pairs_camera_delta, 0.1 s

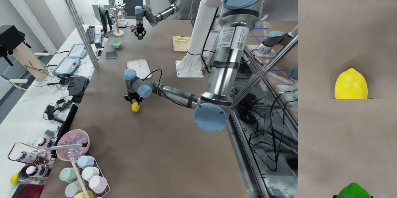R -102 -742 1541, 1 58 82, -99 12 -7, 50. L -110 30 998, 0 58 82, 100 7 -5, 52. Camera 922, -1 -58 -81

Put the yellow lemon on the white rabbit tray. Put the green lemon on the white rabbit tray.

R: position x=+0 y=+0 z=+0 grip=-40 | L: position x=-2 y=+9 z=+11 rotation rx=+0.0 ry=+0.6 rz=+0.8 grip=+36
